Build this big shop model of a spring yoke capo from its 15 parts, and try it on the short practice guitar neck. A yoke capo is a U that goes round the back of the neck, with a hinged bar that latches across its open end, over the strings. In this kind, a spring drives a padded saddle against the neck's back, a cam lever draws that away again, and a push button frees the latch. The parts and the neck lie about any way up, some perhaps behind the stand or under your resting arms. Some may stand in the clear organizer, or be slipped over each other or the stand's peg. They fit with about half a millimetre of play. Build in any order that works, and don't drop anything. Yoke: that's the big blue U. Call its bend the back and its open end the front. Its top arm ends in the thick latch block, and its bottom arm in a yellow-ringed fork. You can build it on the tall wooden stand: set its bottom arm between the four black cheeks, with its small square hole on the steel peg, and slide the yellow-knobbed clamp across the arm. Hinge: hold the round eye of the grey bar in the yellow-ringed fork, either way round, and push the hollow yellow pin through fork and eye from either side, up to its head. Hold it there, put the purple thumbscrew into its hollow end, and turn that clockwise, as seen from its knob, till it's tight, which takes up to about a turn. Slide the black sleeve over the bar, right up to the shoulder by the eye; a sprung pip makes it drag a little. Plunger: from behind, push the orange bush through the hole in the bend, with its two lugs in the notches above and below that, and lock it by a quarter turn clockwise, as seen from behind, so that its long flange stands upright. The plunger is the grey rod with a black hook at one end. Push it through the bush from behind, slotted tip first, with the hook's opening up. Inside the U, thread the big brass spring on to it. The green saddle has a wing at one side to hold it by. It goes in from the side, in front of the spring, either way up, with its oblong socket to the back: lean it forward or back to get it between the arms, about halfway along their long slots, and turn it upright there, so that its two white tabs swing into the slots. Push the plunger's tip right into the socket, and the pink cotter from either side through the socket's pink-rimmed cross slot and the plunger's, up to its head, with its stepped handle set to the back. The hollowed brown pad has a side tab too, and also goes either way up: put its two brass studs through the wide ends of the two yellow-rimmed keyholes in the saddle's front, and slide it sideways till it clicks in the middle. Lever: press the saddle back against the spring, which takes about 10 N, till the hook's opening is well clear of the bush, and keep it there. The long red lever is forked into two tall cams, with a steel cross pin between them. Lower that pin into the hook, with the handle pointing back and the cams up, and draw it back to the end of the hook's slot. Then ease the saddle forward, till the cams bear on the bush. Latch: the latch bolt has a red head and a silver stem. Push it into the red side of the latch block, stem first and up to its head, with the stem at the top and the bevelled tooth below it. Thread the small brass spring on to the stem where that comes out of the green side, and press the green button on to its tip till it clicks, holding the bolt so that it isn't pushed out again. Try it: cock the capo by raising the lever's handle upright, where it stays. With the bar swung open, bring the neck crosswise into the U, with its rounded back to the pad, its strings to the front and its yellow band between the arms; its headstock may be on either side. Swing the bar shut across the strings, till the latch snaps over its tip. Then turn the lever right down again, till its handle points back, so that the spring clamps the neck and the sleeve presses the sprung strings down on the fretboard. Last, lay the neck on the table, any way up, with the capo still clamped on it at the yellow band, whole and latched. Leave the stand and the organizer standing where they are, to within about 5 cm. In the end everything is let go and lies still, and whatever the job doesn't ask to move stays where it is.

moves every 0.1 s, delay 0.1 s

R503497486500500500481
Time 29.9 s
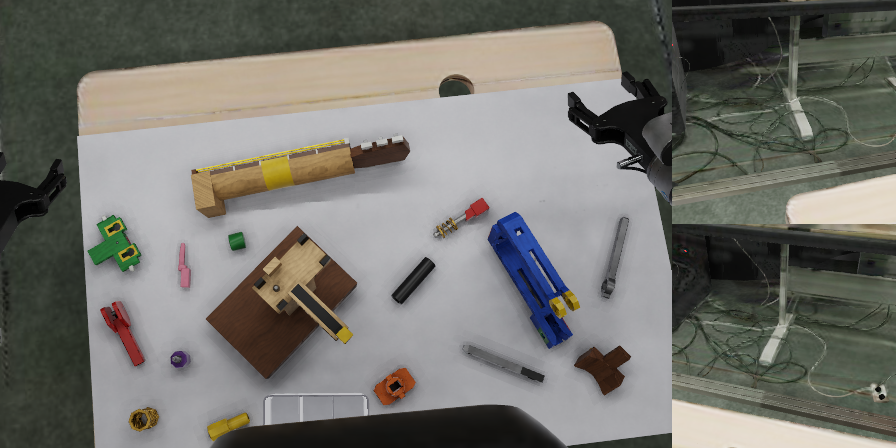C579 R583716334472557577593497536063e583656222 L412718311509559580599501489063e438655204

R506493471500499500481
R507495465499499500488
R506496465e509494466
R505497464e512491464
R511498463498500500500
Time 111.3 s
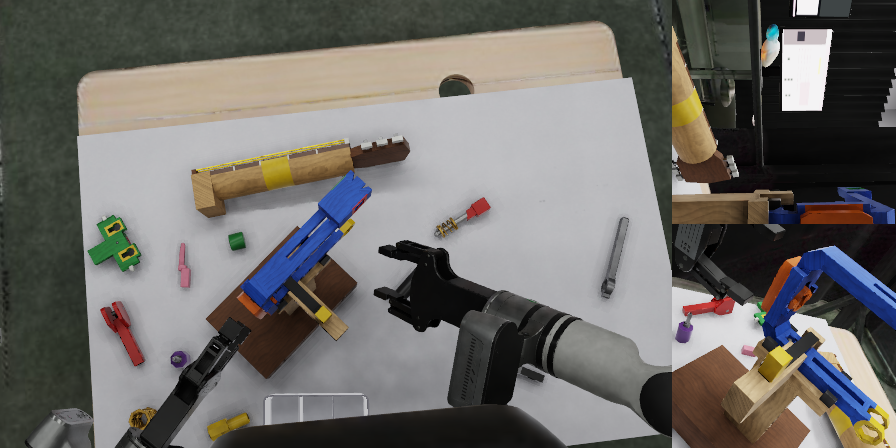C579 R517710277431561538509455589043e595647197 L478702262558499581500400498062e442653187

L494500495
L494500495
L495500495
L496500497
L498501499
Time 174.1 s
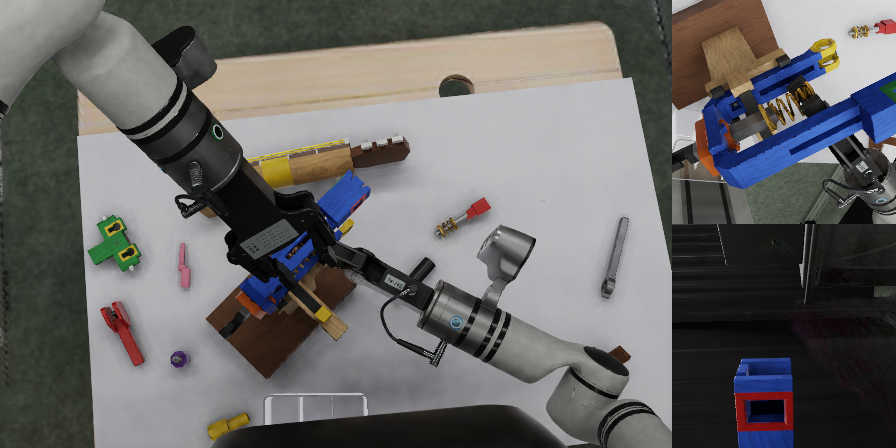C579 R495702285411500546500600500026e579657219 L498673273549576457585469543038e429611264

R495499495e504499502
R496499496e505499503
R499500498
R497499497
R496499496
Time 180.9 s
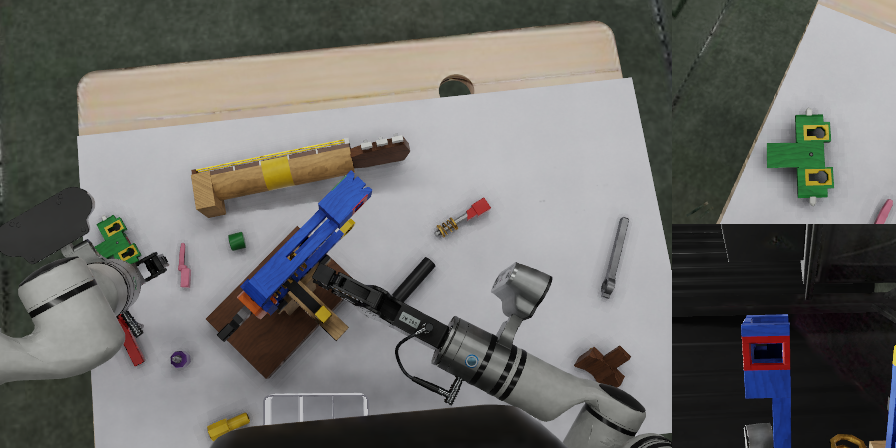C579 R499702275411500546500600500033e584655214 L441736279489597520586499551049e411632235

L497506496
L497506498501499501500
L497505498
L498505497
L498503498
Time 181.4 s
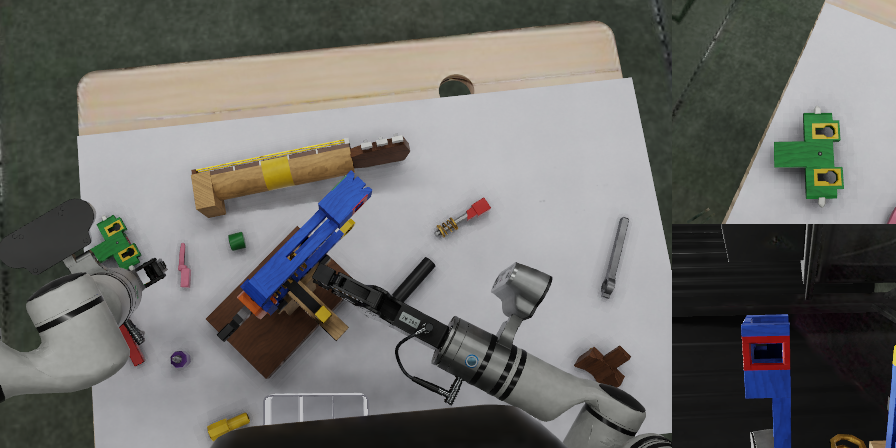C579 R499702275411500546500600500033e584655214 L440738278488597521586499552049e411634233

L500501498
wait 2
L494509509
L489516518
L490515520
L496510514
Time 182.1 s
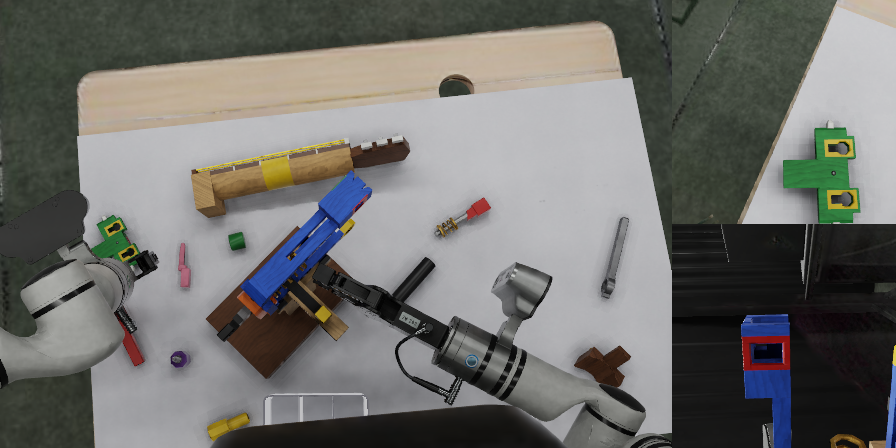C579 R499702275411500546500600500033e584655214 L436743282487597521586500552049e413634234

L498510509
L498510508
L499510506
L500507505
L501506503
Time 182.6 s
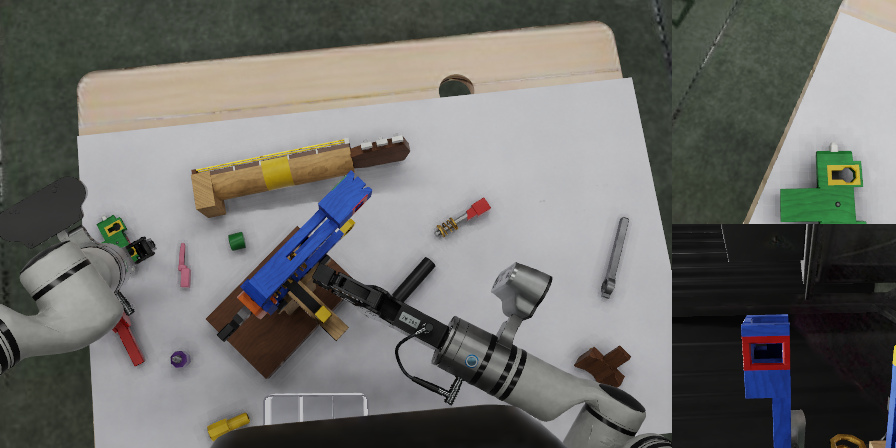C579 R499702275411500546500600500033e584655214 L434748286487597521586500552049e416636236

L500506502
L500506501
L500506501
L501506502
L501505502
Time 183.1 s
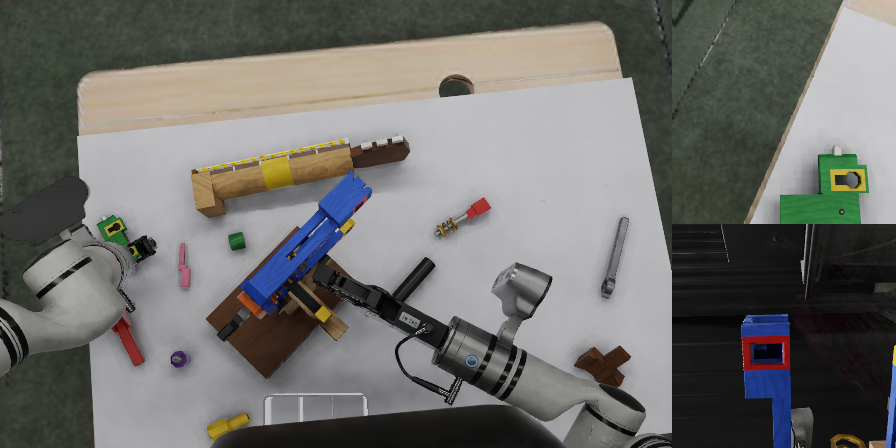C579 R499702275411500546500600500033e584655214 L434752287488597521586500552049e418637237

L501502501
hold
hold
hold
L501500500500500500460
L501500500500500500460
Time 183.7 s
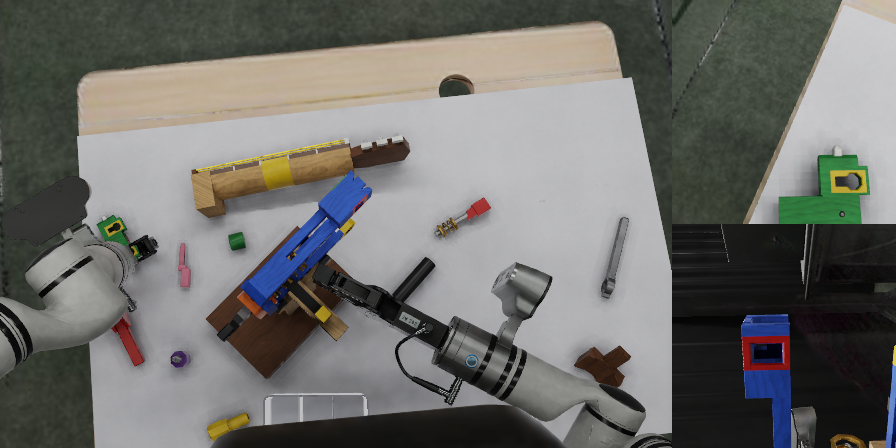C579 R499702275411500546500600500033e584655214 L434753287488597521586500552043e419638237

L500500500500500500465
L500500500500500500470
L500500500500500500470
L500500500500500500470
L500493500
L500485500
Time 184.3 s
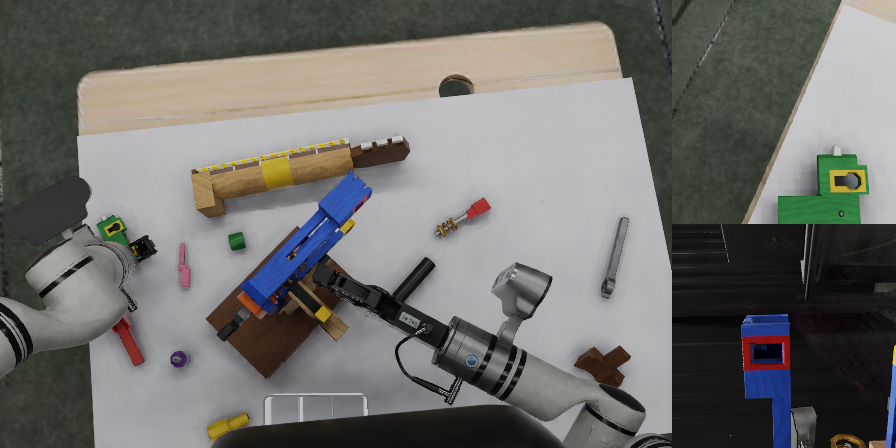C579 R499702275411500546500600500033e584655214 L434752287488597521586499552032e418637237

L497479501
L496476501
L497485501
L497496501
L498500501
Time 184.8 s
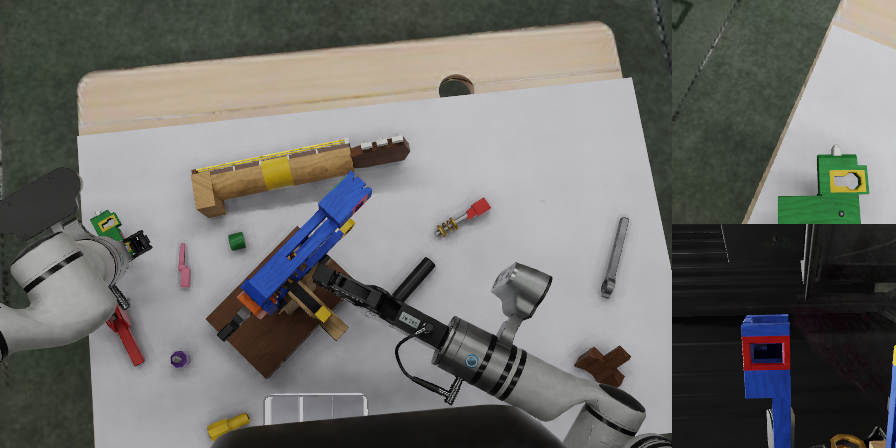C579 R499702275411500546500600500033e585655214 L435744287488597521586499551032e414633237

hold
hold
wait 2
R513499507498501496500
R527498514496502491500
R536503516496503488500
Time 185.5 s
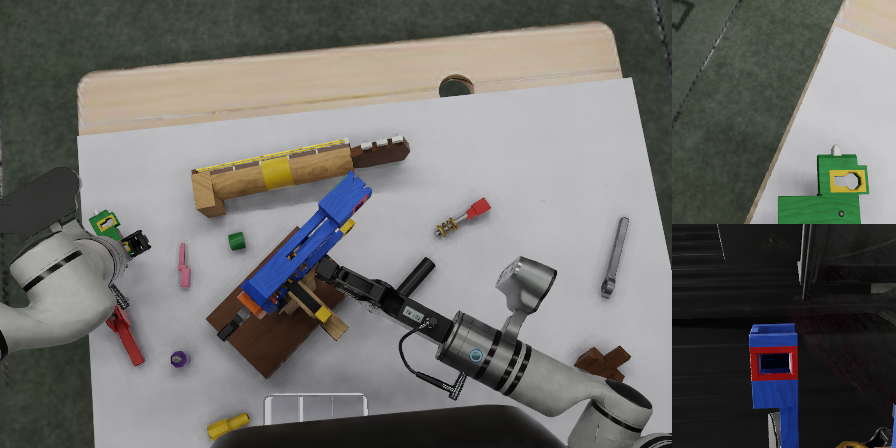C579 R501700278412503547503600498033e588654213 L434744287488597521586500552032e414633237

R525506509497502491500
R523504511497502491500
R526502516496502489500
R533503520496502487500
R521504511497501491500
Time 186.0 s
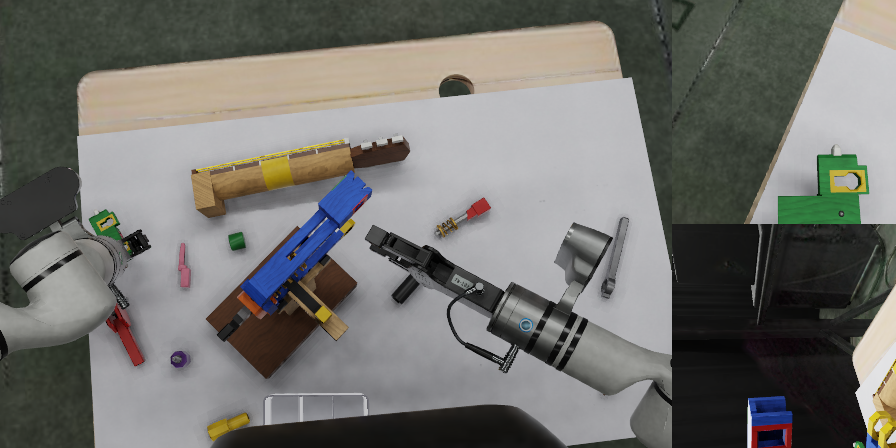C579 R515701286416522550520598490033e603647210 L434744287488597521586500552032e414633237

R520504513498501491500e515490504
R524503518496502490500e520486511
R530503525497502487500
R528505524496502487500
R528504525496502486500
